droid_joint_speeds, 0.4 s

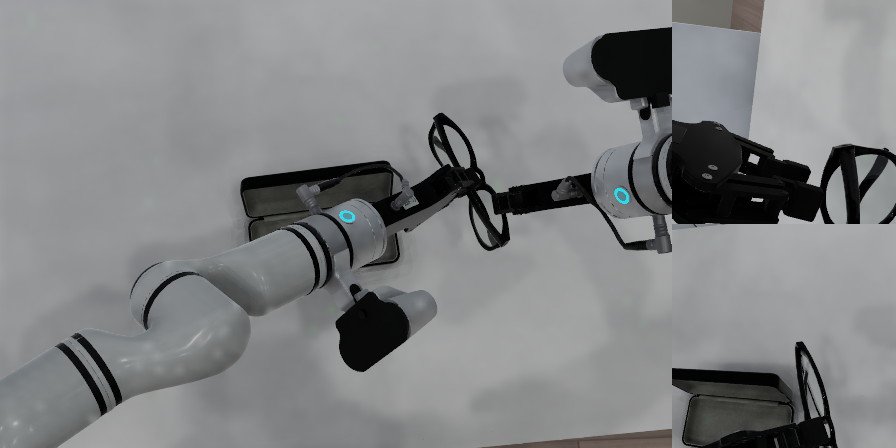R joints 24 98 -83 -102 -125 -99 200, 348 -194 173, 24 35 -90, 9 -94 -34, 23. L joints -48 -112 141 65 103 11 -57, 382 -157 148, 33 -79 -51, -16 48 -86, 6. Camera 150 12 924, 26 -5 -96, -17 -98 0

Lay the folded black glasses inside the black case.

[0.28, -0.31, 0.25, 1.06, 0.46, -0.10, -0.55, 0.35, -0.06, 0.06, -0.31, 0.37, 0.95, 0.77, -0.90, 1.00]
